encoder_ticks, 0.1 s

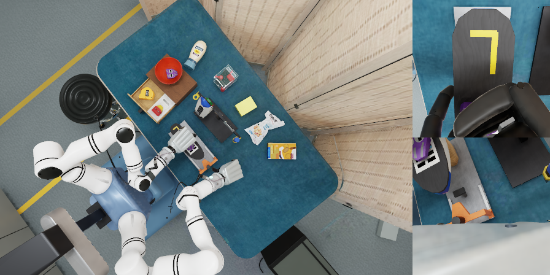R joints 72 -68 36 -107 42 76 -59, 439 -171 194, -5 52 -85, 91 -33 -25, 89, tips -32 51 140, -35 154 137, -30 80 72, -46 83 66, -64 89 60. L joints -98 -107 -33 -99 -26 110 72, 373 33 156, 0 -17 -99, 100 2 0, 68, tips 36 60 138, 39 142 136, 32 81 71, 49 85 65, 65 90 57. Camera 438 -59 1235, 2 3 -100, 78 -63 -1
2870,1276,2458,829,2528,2912,1381,89,-32,51,140,-35,154,137,-30,80,72,-46,83,66,-64,89,60,929,836,1668,916,1747,3296,2867,68,36,60,138,39,142,136,32,81,71,49,85,65,65,90,57

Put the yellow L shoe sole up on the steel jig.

2893,1191,2376,762,2391,3051,1475,96,-32,51,140,-35,154,137,-29,80,72,-46,83,66,-64,89,60,930,837,1667,917,1748,3295,2870,22,36,60,138,39,142,136,32,81,71,49,85,65,65,90,57
